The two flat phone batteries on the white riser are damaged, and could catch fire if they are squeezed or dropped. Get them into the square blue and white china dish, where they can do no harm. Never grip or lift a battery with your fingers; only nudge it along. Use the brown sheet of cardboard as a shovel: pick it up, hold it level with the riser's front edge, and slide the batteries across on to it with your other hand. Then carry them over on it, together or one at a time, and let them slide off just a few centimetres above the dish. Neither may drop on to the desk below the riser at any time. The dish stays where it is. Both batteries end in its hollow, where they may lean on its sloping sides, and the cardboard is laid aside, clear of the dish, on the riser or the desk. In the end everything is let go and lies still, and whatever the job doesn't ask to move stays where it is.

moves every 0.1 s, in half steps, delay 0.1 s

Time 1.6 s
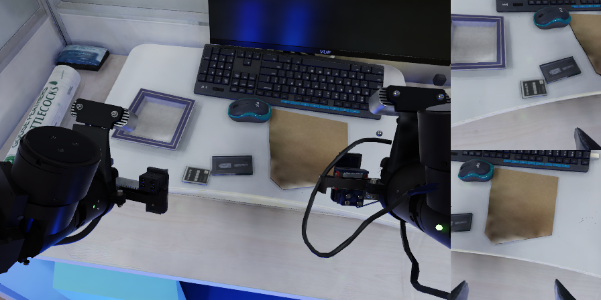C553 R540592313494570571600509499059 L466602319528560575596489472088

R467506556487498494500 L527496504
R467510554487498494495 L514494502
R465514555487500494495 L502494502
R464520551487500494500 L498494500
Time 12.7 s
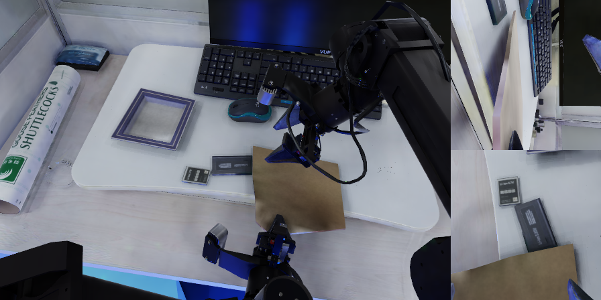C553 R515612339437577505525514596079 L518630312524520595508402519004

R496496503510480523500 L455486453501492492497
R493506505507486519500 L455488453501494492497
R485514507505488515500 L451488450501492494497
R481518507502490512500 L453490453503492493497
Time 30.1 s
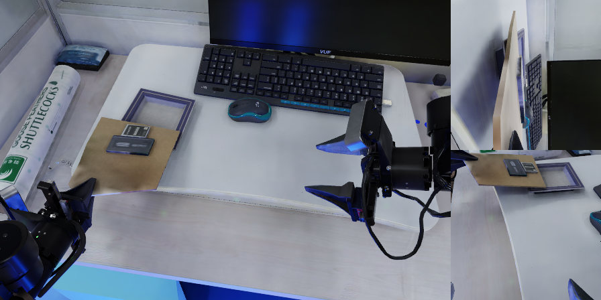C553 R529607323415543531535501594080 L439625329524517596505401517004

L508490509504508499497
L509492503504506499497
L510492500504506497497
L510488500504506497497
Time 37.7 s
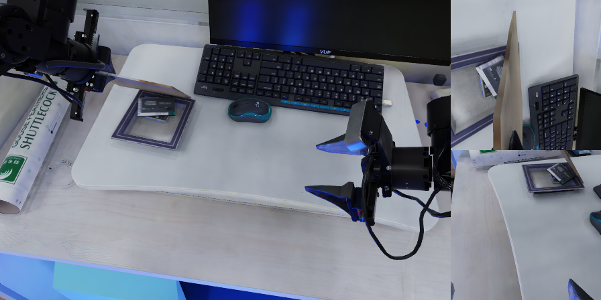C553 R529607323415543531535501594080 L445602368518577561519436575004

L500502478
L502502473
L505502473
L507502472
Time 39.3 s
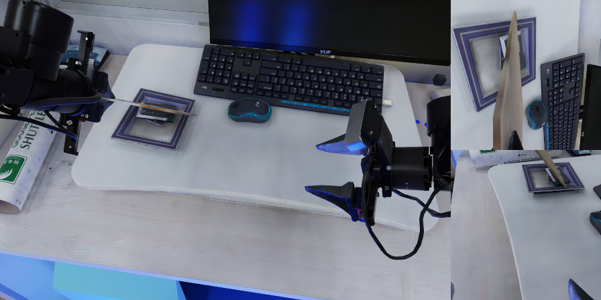C553 R529607323415543531535501594080 L449599351520574564519433572004

hold
hold
hold
hold
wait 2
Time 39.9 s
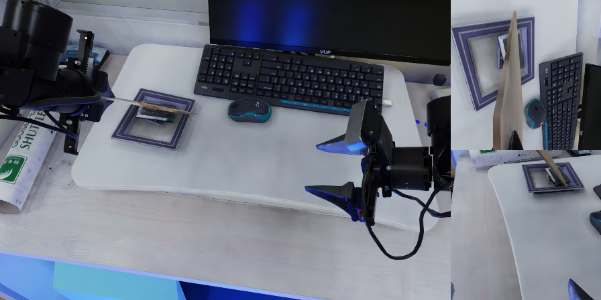C553 R529607323415543531535501594080 L449598351520574564519433571004

hold
hold
L502504489504500499497
L505510479510500496497
L516518465521500494497
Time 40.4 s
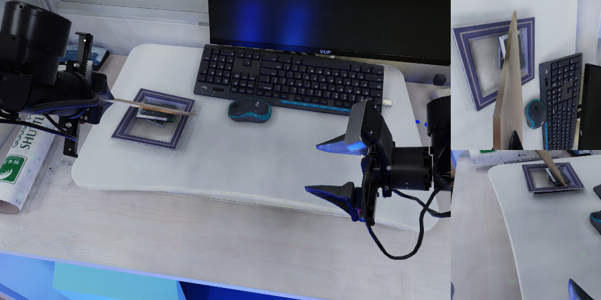C553 R529607323415543531535501594080 L449599349520573565519432570004

L527522455529498491497
L546518460529496491497
L558514472527494491497
L555510480523494492497
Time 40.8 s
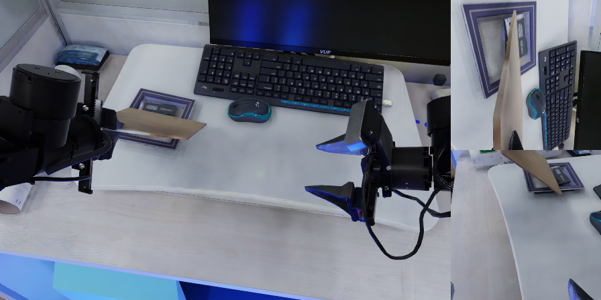C553 R529607323415543531535501594080 L455604340522562575516421560004

L555512480519492495497
L559512480519492495497
L559518480517492495497
L559522478517492495497
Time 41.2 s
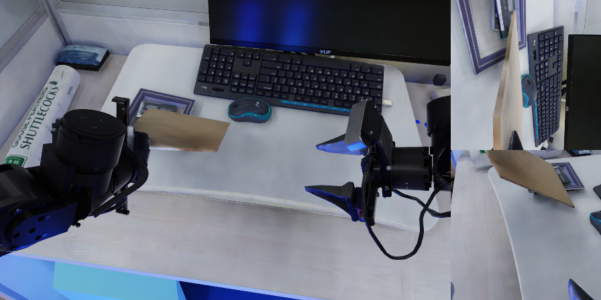C553 R529607323415543531535501594080 L467607335522551583513414550004

L561520477519490495497
L561518477517492493497
L559524480517492493497
L560528482519492495497
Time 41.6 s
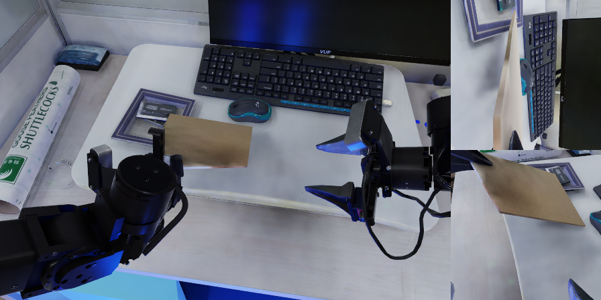C553 R529607323415543531535501594080 L479612330520541589509409540004

L550528485515494495497
L545534492515496495497
L542540499516496497497
L538538500514498500497
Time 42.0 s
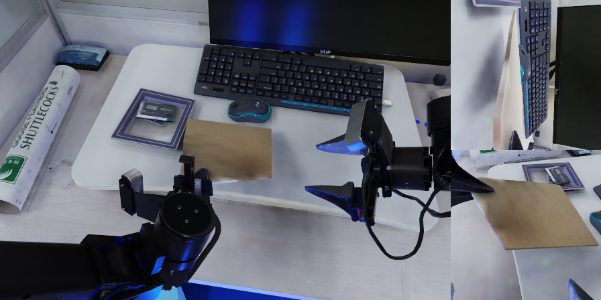C553 R529607323415543531535501594080 L489619328519532593505405531004

L531530501512500498497
L527524502512500498497
L526524500510500498497
L522520498508500499497
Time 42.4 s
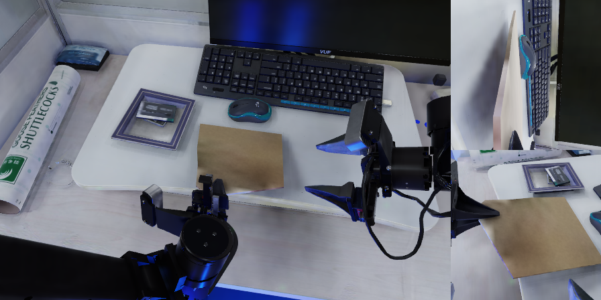C553 R529607323415543531535501594080 L494626328519525595504403525004

L514510500
L508512501
L506514501504500501497
L506518499
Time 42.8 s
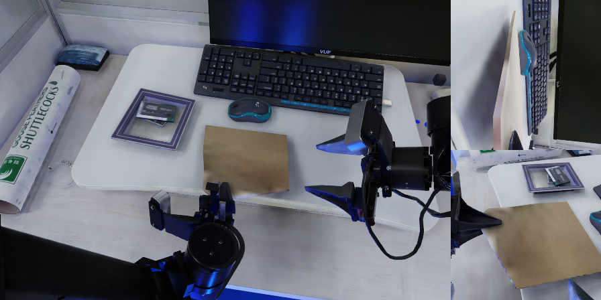C553 R529607323415543531535501594080 L496628328519522596503403522004

L506516497
L504512497
L504514497502500502497
L502514498
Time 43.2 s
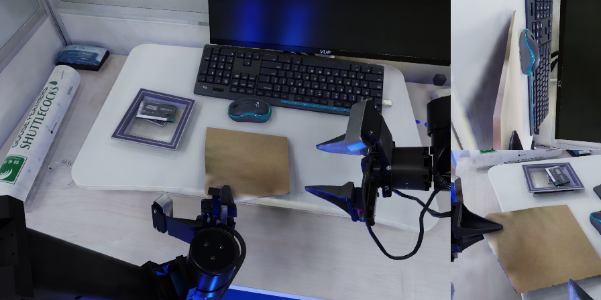C553 R529607323415543531535501594080 L497630328519521596503402521004

L502512498
L502508498
L502506498
L502506498
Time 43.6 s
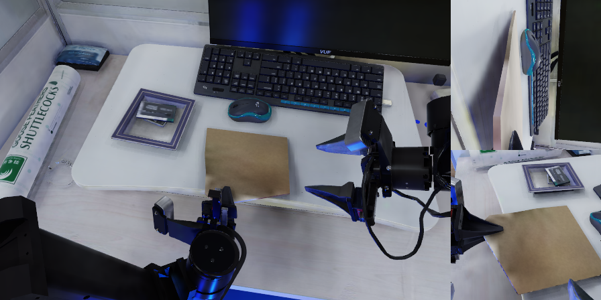C553 R529607323415543531535501594080 L497631328519520596502402520004

L502506498
L502506498
L502504498
hold
hold
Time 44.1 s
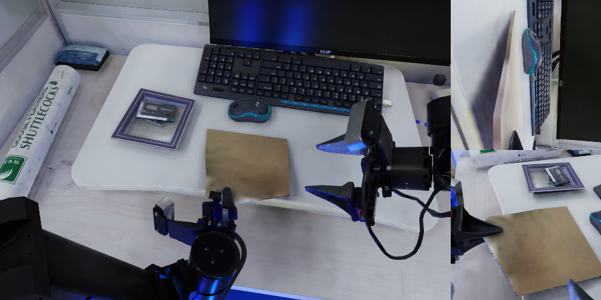C553 R529607323415543531535501594080 L497632328519520596503402520004

hold
L500502500500500500540
L500502500500500500540
L500504500500500500540
L500504500502500500540
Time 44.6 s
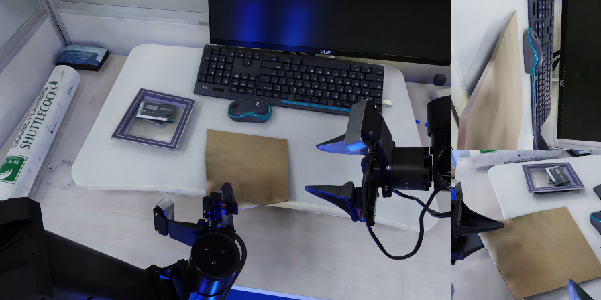C553 R529607323415543531535501594080 L497632327519520596504402520039

L500506498502500500540
L500504498500500500527
L498504498500500500510
L498508498
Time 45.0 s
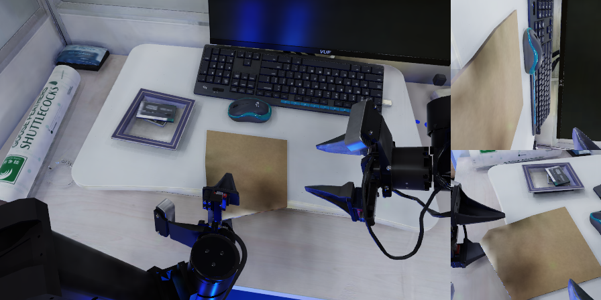C553 R529607323415543531535501594080 L497633327519519596503402519086

L498508498
L500508498
L498504488
L494504479
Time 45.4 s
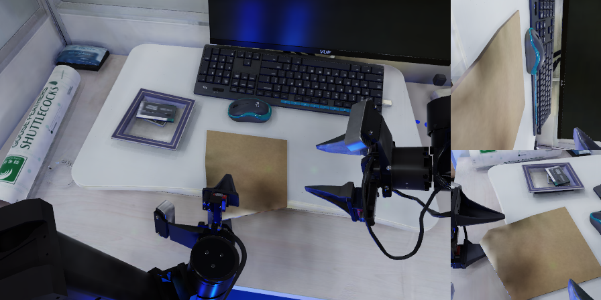C553 R529607323415543531535501594080 L497634327519519596504402519087

L491502457
L488498443
L487490435
L486486440
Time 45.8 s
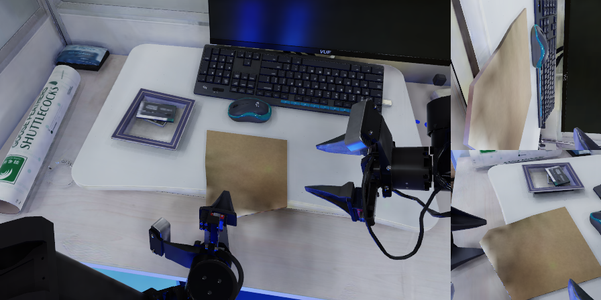C553 R529607323415543531535501594080 L496635318520520596506402519087

L487488462
L489472469
L488454466
L490450467
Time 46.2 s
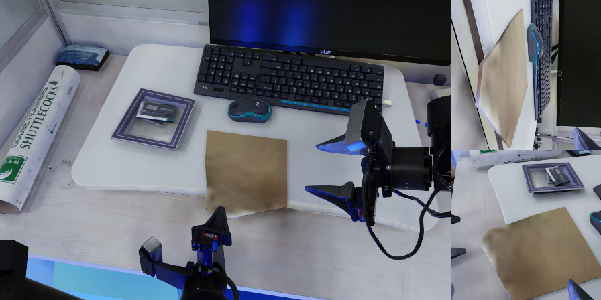C553 R529607323415543531535501594080 L494630310519519596504402518087

L492466477
L490488491
L493498497
L496502501
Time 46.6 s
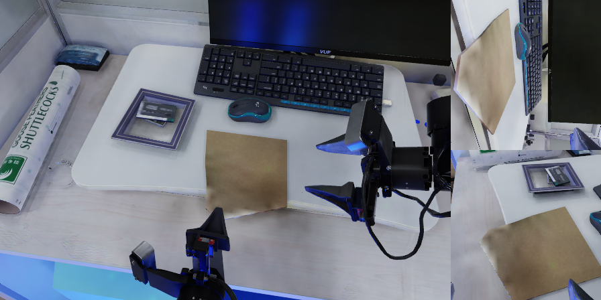C553 R529607323415543531535501594080 L494624306519519596503402518087

hold
hold
hold
hold
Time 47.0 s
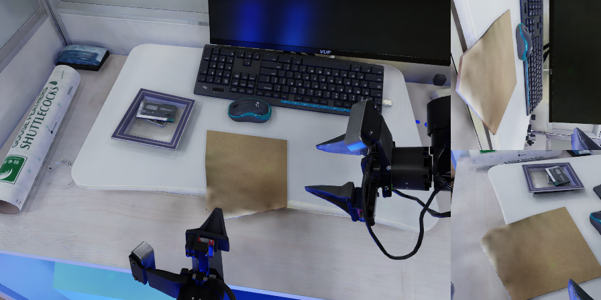C553 R529607323415543531535501594080 L493624306519519596504402519087

hold
hold
hold
hold
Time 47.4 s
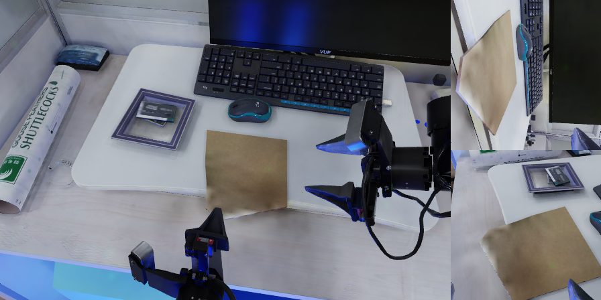C553 R529607323415543531535501594080 L493624306519519596504402519087

hold
hold
hold
hold
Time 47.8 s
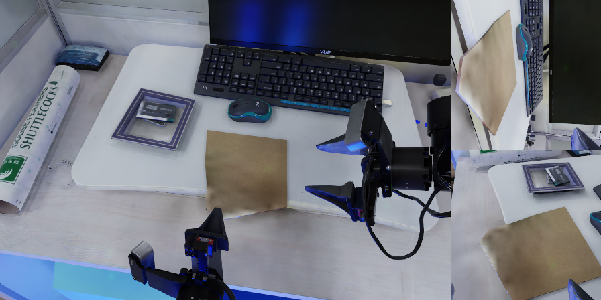C553 R529607323415543531535501594080 L493624306519519596504402519087

hold
hold
hold
hold
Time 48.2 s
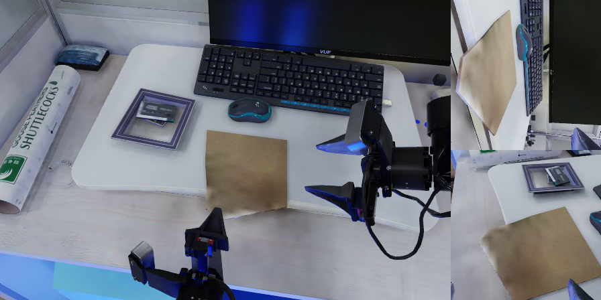C553 R529607323415543531535501594080 L493624306519519596504402519087

done
